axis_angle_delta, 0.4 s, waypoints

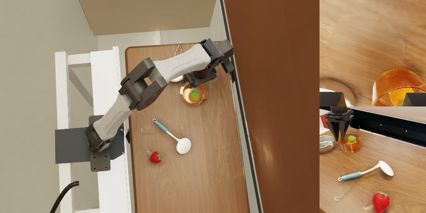R 325 184 42, -5 -2 -100, 35 -94 0, 21. Camera 200 -189 1298, 2 23 -97, 100 -8 0

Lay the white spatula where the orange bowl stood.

position: -3.2 -5.8 7.0; rotation: 0.01 -0.36 -0.93 29.3; gripper: 2.0
